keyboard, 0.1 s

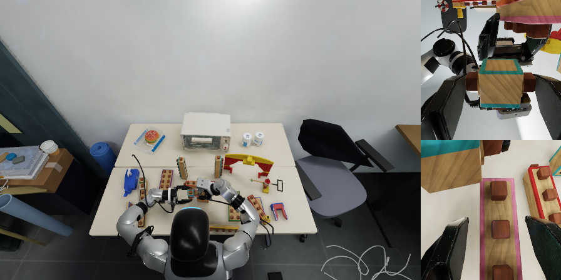R -51 947 416, -70 71 9, 13 0 99, 49. L -95 904 391, 99 9 8, -8 0 100, 57. Camera 1030, 0 78 63, 100 -1 0

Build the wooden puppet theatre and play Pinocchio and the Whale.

R> a1 f2 x1 L> x13
